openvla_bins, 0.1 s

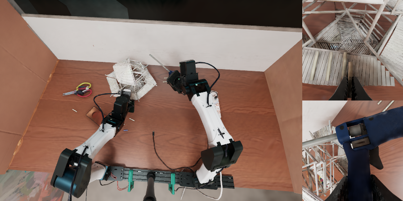R 99 -107 759, -36 -23 90, 64 64 42, 23. L -136 -11 848, 11 -51 85, 99 13 -5, 3. Camera 914, 0 -40 -92

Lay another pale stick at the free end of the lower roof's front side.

128 128 128 128 128 128 0 128 128 128 128 128 128 0
